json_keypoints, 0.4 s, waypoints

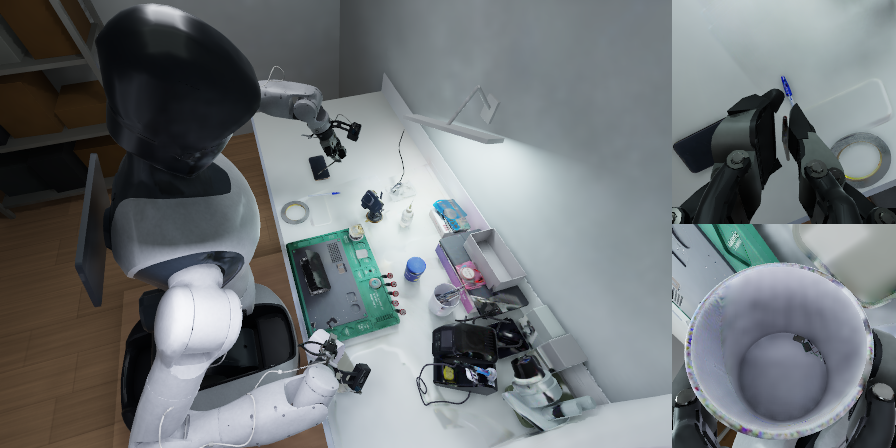R 227 -248 72, 26 56 -79, -60 -55 -59, 94. L 449 371 203, 37 -20 -91, -47 -88 -1, 3. Camera 173 -505 1085, 17 55 -82, 96 -28 1
{"right": {"points": [195.0, -315.0, 166.9, 260.6, -217.2, 105.6, 192.7, -279.3, 39.0]}, "left": {"points": [404.3, 394.2, 312.2, 443.8, 360.6, 203.4, 454.7, 381.0, 203.5]}}

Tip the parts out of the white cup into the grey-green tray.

{"right": {"points": [196.5, -316.5, 164.3, 249.9, -229.7, 91.2, 203.4, -266.8, 49.4]}, "left": {"points": [405.1, 394.1, 312.9, 445.0, 361.5, 204.0, 454.5, 379.1, 204.1]}}
